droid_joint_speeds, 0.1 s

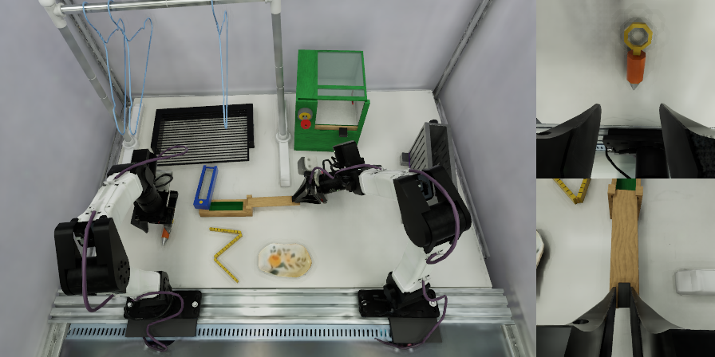R joints 20 101 48 -1 -62 -50, 288 -56 71, -4 93 -37, 100 4 -1, 12. L joints 5 81 50 -56 -4 7, 199 338 69, 4 6 -100, -5 -100 -7, 61. Camera -174 -13 980, 50 4 -87, 0 -100 -4

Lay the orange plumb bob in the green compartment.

[0.00, 0.00, 0.00, 0.00, 0.00, 0.00, 1.00, 0.01, -0.02, -0.01, 0.00, 0.05, 0.05, 0.39]
